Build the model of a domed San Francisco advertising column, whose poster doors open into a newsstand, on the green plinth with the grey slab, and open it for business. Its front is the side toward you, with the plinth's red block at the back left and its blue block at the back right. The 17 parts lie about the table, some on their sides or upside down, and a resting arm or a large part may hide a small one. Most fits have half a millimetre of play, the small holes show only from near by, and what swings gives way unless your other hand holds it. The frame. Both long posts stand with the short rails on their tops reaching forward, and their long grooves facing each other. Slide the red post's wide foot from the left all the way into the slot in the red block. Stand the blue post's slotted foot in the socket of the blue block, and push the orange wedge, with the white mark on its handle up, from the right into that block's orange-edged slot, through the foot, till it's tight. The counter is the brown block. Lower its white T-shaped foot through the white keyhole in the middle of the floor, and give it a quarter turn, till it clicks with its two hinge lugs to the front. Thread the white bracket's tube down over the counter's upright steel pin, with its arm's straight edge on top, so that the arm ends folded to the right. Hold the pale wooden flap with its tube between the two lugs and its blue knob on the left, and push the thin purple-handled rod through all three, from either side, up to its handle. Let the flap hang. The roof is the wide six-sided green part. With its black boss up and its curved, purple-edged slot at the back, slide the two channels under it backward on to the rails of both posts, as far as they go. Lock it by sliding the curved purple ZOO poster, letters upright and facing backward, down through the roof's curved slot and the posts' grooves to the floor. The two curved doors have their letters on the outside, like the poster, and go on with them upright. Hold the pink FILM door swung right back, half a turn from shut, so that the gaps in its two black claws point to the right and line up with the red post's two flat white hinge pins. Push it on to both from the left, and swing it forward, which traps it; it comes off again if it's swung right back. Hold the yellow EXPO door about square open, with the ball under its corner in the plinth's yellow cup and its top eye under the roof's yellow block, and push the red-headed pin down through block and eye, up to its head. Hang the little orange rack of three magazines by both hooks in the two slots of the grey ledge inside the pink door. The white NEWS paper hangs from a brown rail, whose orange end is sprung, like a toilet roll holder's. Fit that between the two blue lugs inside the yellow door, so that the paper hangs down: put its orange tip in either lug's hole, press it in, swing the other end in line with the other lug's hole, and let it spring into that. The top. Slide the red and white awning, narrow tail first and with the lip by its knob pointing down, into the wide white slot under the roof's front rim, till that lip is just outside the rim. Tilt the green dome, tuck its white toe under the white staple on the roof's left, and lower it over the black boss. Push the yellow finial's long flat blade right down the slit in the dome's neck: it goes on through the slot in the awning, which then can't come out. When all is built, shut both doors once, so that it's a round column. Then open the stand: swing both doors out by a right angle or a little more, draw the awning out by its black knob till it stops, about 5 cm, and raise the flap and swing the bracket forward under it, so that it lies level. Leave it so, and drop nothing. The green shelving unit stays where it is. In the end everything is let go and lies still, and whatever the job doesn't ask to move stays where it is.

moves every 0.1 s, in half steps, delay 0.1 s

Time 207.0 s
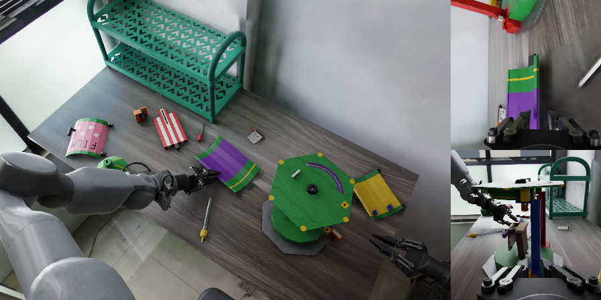C559 R595736323421519559560503580019e621673210 L494764386575553538460584463027e401652320

L501496506
L501496506
L501496506
L503496506
L503496504
L500496502
L500498502
hold
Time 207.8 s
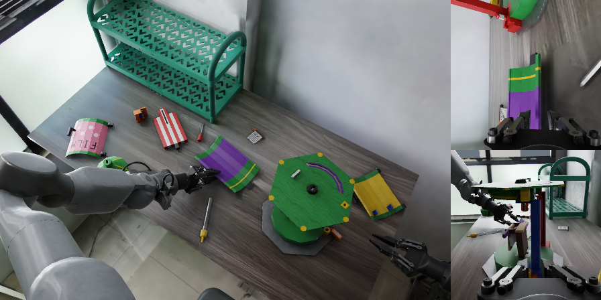C559 R595736323421519559560503580019e621673210 L494764387575553539460584463027e401652320

L500498500502500500473
L498500500502500500473
L500502498500500500484
L500502498500500500494
L499502496500500500494
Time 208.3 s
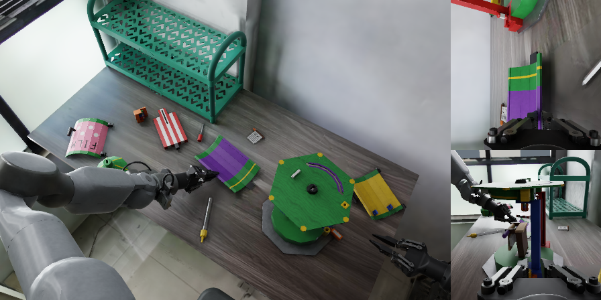C559 R595736323421519559560503580019e621673210 L494764387575552539461584463007e401652320

L499502496500500500494
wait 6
L500458500
L500416500
L504428510
L511470504
L506498497
hold
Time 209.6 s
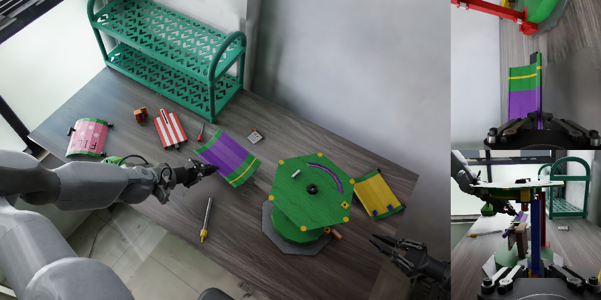C559 R595736323421519559560503580019e621673210 L494753387575553540461584463007e396646318

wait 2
R484474503498502502500 L500486488500498490494
R466450505497506507500 L500472476501496480494
R458436503495506507500 L496474464498496478494
R473460496497504505500 L496486474498498486494
R473456498499504504500 L498484476498498486494
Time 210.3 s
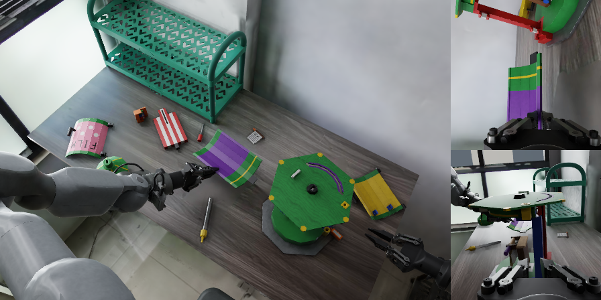C559 R589727324423518562563507577019e624669203 L494748382581542541473589463007e395645316

R466450503495508507500 L498474474499496480494
R456434503495506507500 L496472464498494478494
R473458498 L496486476498496486494
R474458500499504504500 L498484476498496486494
R468448505497508507500 L498472472499492480494
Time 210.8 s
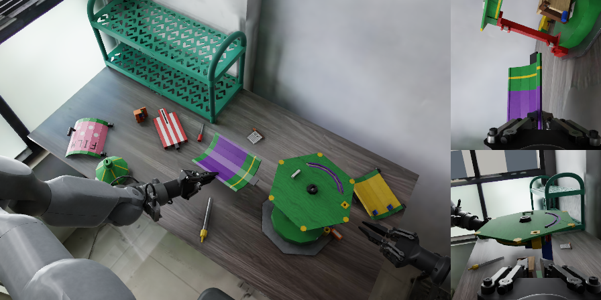C559 R582716326427517566568514572019e626665196 L494741377585528545490592462007e393645315

R458436503497506509500 L498472462496492478494
R454440503495508509500 L498472462497492480494
R450442506493510509500 L498470464497490480494
R444442503494510511500 L498470462496490478494
R465464499497506507500e497502482 L498484474498494486494
